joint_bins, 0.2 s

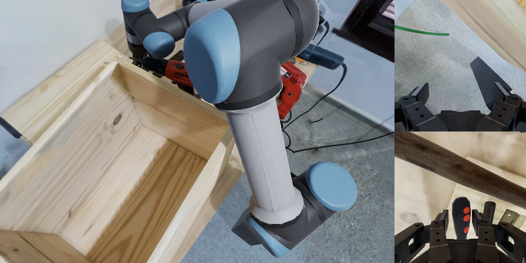R joints -199 -53 89 -132 -85 142, 709 -383 50, 13 5 -99, -34 94 0, 34. L joints -204 -116 115 -88 -90 19, 330 305 312, -2 1 -100, -67 -74 1, 85. Camera 163 1 799, 26 -35 -90, -80 -60 1

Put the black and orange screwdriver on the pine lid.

127 126 127 132 129 127 103 128 128 128 128 128 128 255
